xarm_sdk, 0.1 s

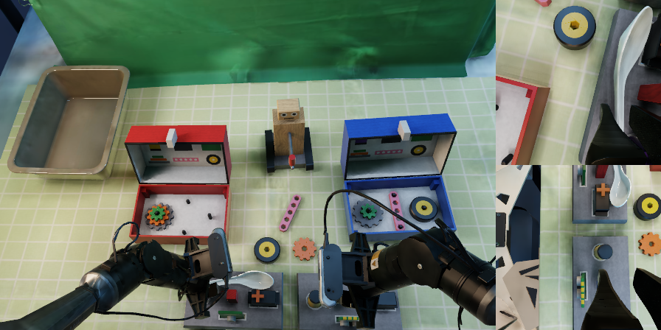R 169 -75 121, 1 42 -91, 100 0 1, 34. L 194 142 37, 10 -41 -91, -97 -23 0, 26. Camera -2 5 851, 49 10 -87, 5 -100 -8
right.set_servo_cartesian([168.7, -75.1, 121.5, 179.4, -25.1, 90.5])
right.set_gripper_position(291)
left.set_servo_cartesian([193.8, 141.5, 37.0, -179.8, -24.8, -76.5])
left.set_gripper_position(224)

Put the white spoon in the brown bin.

right.set_servo_cartesian([168.8, -75.0, 121.6, 179.4, -25.0, 90.5])
right.set_gripper_position(292)
left.set_servo_cartesian([193.9, 141.5, 37.0, -179.8, -24.8, -76.6])
left.set_gripper_position(186)
